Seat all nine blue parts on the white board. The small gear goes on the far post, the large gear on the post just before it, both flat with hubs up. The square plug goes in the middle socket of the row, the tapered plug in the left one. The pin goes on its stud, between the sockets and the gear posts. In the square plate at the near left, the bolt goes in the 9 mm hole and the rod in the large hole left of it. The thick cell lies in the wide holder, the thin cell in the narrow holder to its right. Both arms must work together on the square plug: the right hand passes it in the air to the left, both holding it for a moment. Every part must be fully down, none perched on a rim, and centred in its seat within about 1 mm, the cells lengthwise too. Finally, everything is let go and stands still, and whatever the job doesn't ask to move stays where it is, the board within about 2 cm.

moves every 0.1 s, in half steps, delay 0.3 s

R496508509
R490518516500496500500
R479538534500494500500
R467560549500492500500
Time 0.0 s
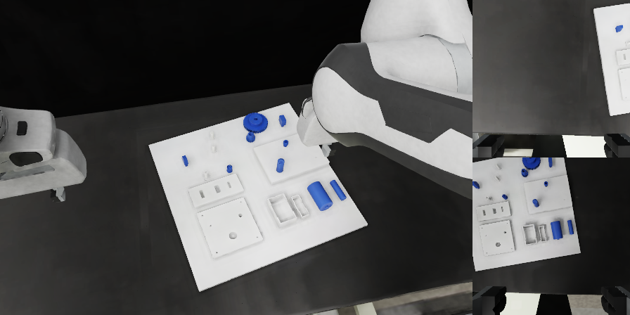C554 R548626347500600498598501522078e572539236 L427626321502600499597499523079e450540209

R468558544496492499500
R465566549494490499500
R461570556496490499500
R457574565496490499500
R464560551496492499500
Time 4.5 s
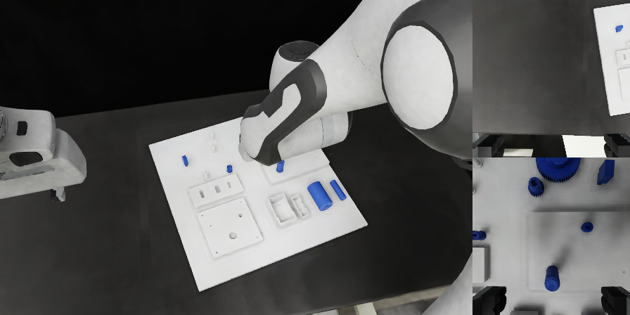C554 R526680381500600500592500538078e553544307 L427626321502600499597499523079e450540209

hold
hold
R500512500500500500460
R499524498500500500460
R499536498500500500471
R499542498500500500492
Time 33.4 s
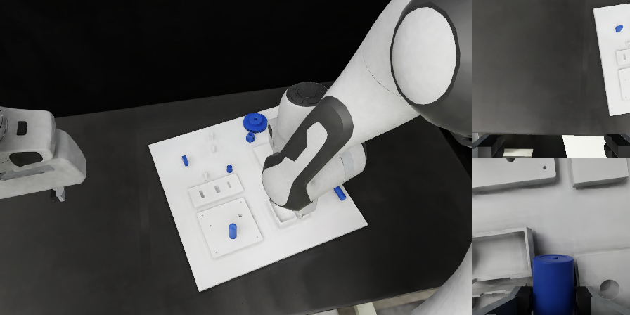C554 R529692370500600501473499596032e557548313 L427626321502600499597499523078e450540209

R502470500
R502470500
R502470500498510501490
R501470502498516501490
R500470500498532501490
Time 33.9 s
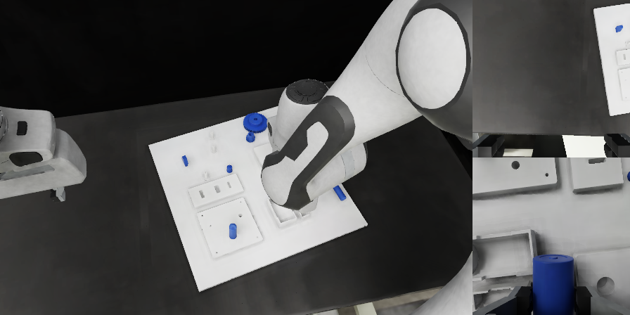C554 R529690369500600501473499596032e558546311 L427626321502600499597499523078e450540209

R498468500500544500490
R493468494500552500490
R490470491500556500490
R489470487500558500490
R489472485500558500490
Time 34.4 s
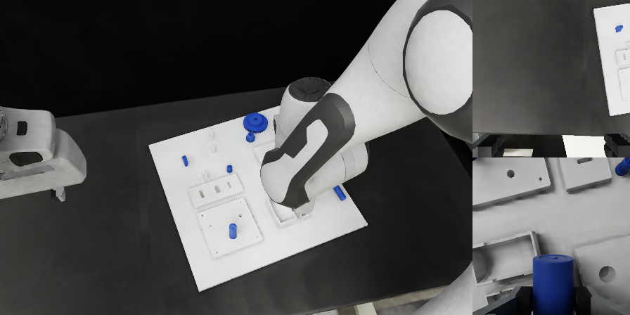C554 R530688368500600500488500599032e558545308 L427626321502600499597499523078e450540209

R490472483500560500490
R490474481500560500490
R490474481502560500490
R488476481502558500490
R488478483502558500490
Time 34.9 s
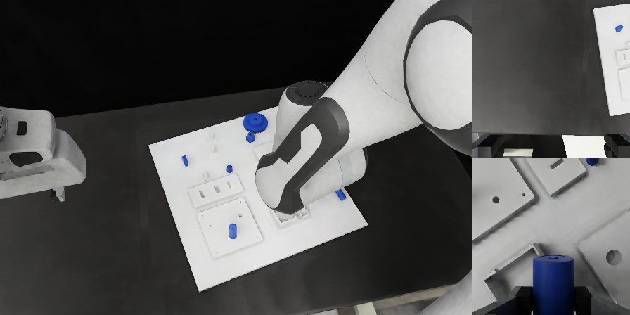C554 R528686364500600499524501597032e556543305 L427626321502600499597499523078e450540209

R489478485502558500490
R489480487503560503490
R490482489503558503490
R490482498503542503490
R492484500505542503490
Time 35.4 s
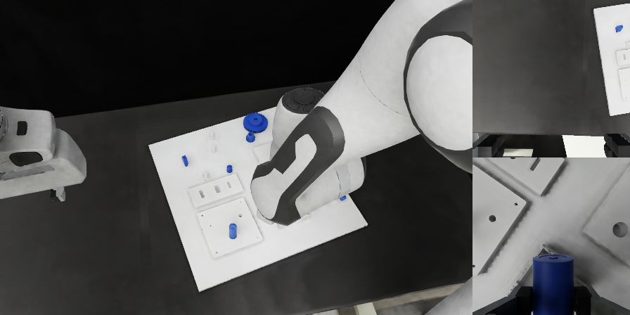C554 R527685358501600498557501582032e554541301 L427626321502600499597499523078e450540209

R491486502506548501490
R491488502505554503490
R489490503503556503490
R488490505503548503490
R489490510505538503490
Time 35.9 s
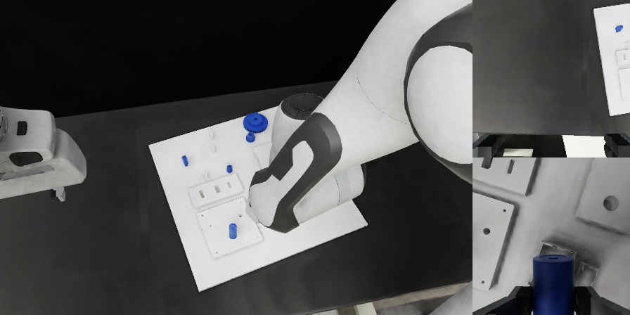C554 R527685355501600498579500562032e553540299 L427626321502600499597499523078e450540209

R491490512505524503490
R492490515505516503490
R492488515503510503490
R492488515503506503490
R490488514503504503490
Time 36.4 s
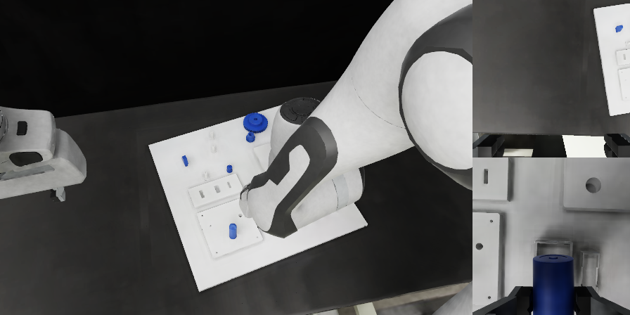C554 R526686353501600498591500541032e552540298 L427626321502600499597499523078e450540209

R490488514503504503490
R490488514
R490488514
R492488515
R492488515
R492488515
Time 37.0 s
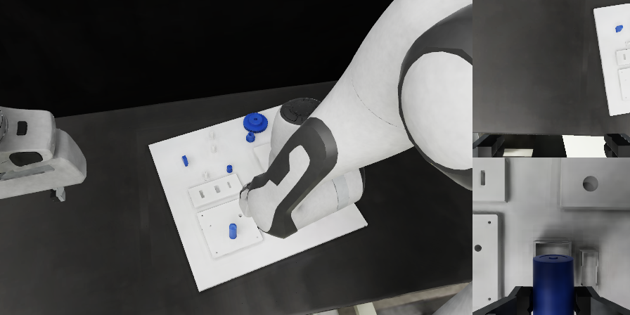C554 R526686353501600498592499539032e552540298 L427626321502600499597499523078e450540209

R492490515
R492490515
R492490515
R492490515
R492490515
R492490515
R493492513
R496494509
R497498505
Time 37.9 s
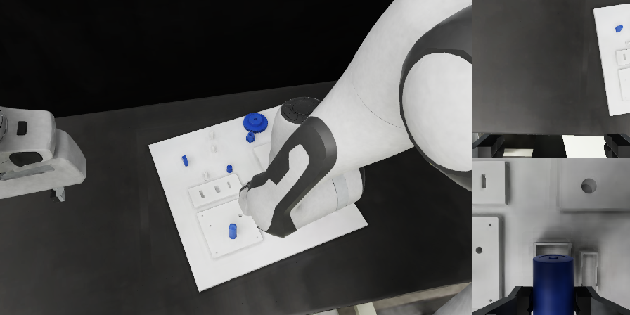C554 R526685354501600499592500538032e552540298 L427626321502600499597499523078e450540209

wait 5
R499508504
R499514504
R500518502
R499524504
R499530504
R499534504
R499530504
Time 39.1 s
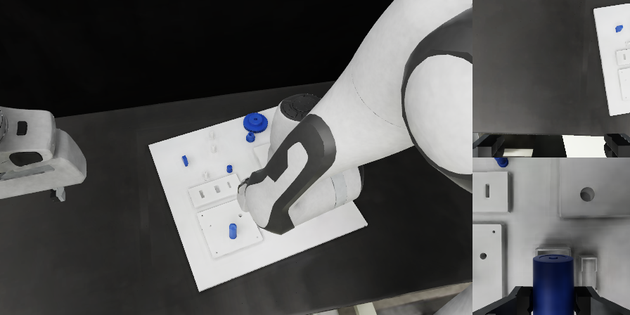C554 R525684355500600500593500537032e552540298 L427626321502600499597499523078e450540209

R499524506
R499518506
R499514506
R501512504
R501512504
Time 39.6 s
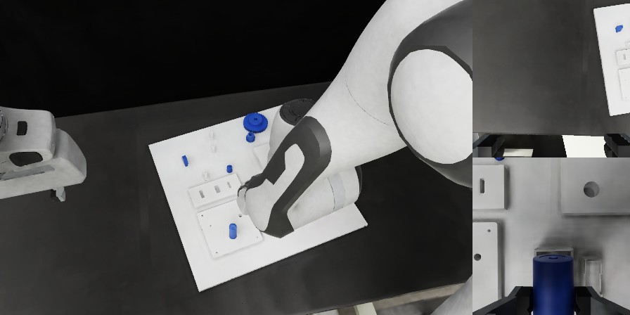C554 R525687355500600500593500537032e551541300 L427626321502600499597499523078e450540209

R501512502
R500510502
R500510502
R500508502
R501508502
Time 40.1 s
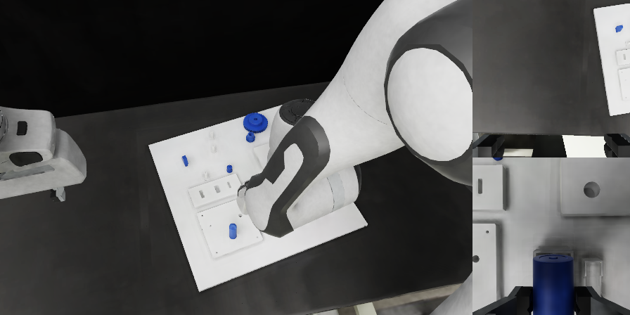C554 R525687355500600500593500537032e551542301 L427626321502600499597499523078e450540209

R501508502
R501508502
R501508502
R500508502
R500508502
R500506502
R500504502
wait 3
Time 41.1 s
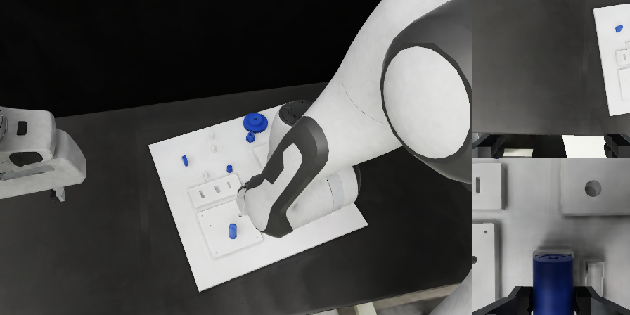C554 R525688355500600500593500537032e551542302 L427626321502600499597499523078e450540209

hold
R502506500
R502512500
R502514500
R500518500
R500520500
R500516500
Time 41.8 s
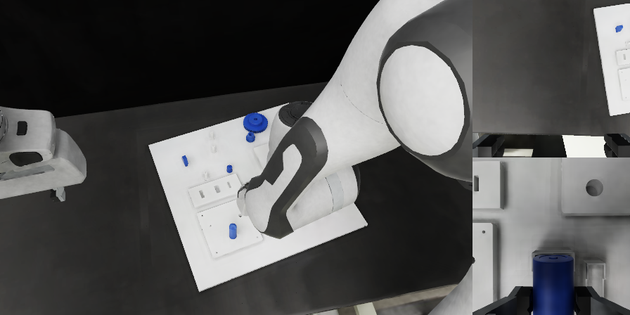C554 R525689355500600500593500538032e550543303 L427626321502600499597499523078e450540209

R500512500
R500506500
hold
hold
hold
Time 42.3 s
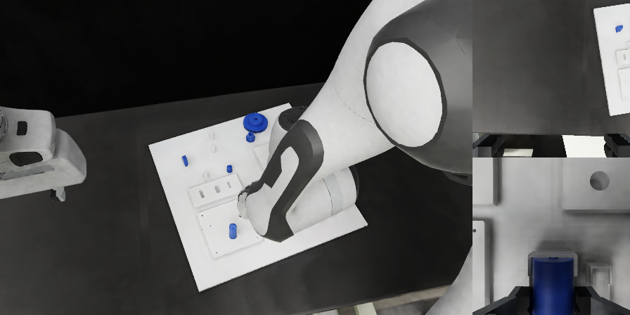C554 R525692355500600500592500538032e549544305 L427626321502600499597499523078e450540209

hold
R499498498
R499498496
R499498498
R500498498
hold
hold
hold
hold
R499496498
R499494496
R499496498
R500496498
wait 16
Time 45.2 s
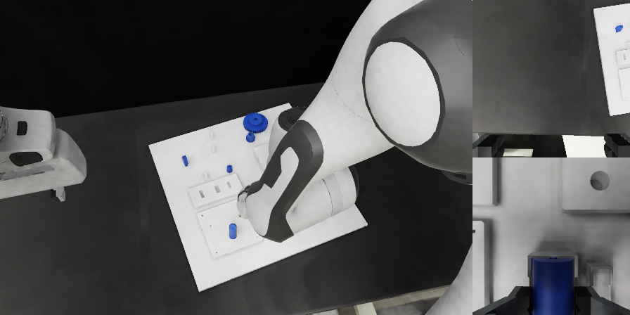C554 R525692355500600500593500538032e549544306 L427626321502600499597499523078e450540209

R499502496
R500502498
R500504498
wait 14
R500504502
R500504502
R500502502
R500502502
R500502502
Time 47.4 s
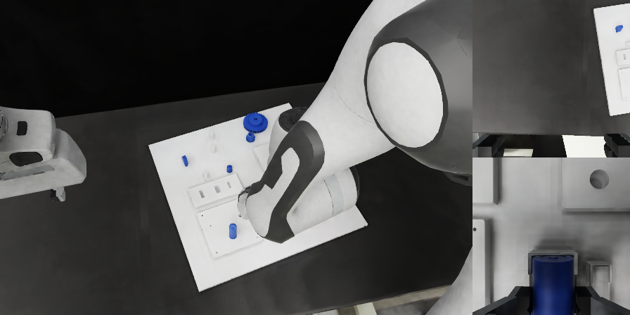C554 R526692355500600500593500538032e549544305 L427626321502600499597499523078e450540209

R500502502
R500502502
R500502502
R500502502
R500502502
R500502502
R500502502
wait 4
R497498503
R495496505
R497498503
R500498502
hold
hold
hold
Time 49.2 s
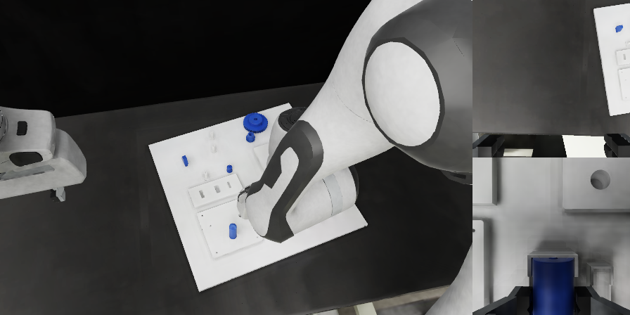C554 R525692355500600500593500538032e549544306 L427626321502600499597499523078e450540209

hold
R500498500500500500514
R500498500500500500511
R500498500500500500510
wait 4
R500484500
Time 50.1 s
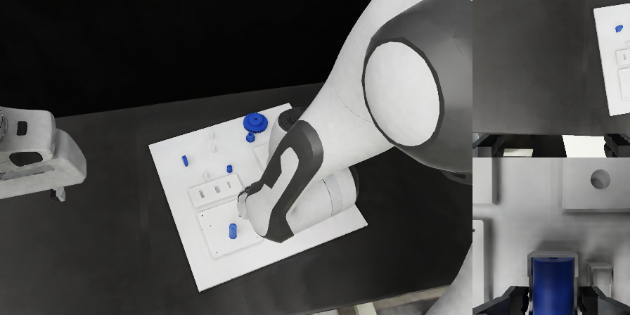C554 R525692355500600500593500538041e549544306 L427626321502600499597499523078e450540209

R500472500
R500456506
R501442513
R505442538
R509446562
R510460560
R511476571
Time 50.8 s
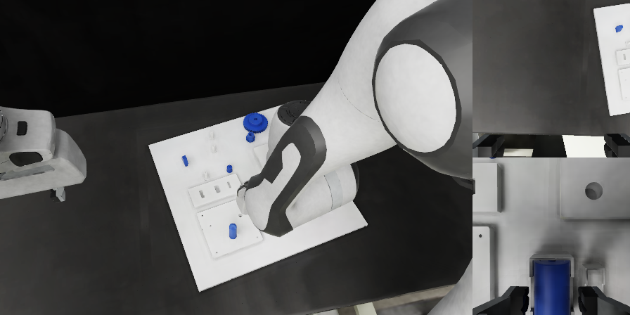C554 R525688357500600500593500538041e550543303 L427626321502600499597499523078e450540209

R511486577
R511494587
R507502572
R506510576498496501488
R506516582496496501488
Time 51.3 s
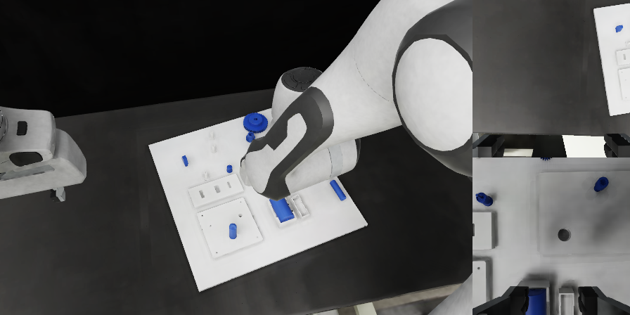C554 R527681370501600501593499537041e553542302 L427626321502600499597499523078e450540209

R507516588
R508516576496498501506
R505518569
R504520559
R501520552
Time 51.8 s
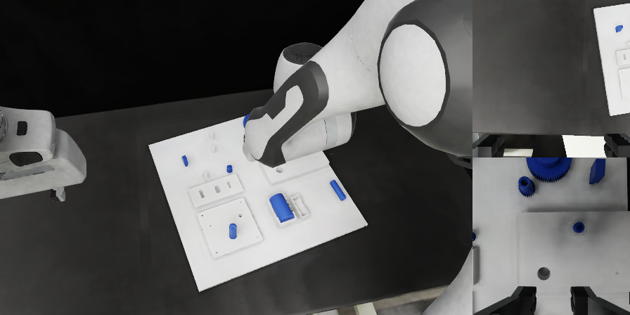C554 R529681384501600501593499537028e553545309 L427626321502600499597499523078e450540209

R501518546
R503516538
R503514530
R502514523
R501516521
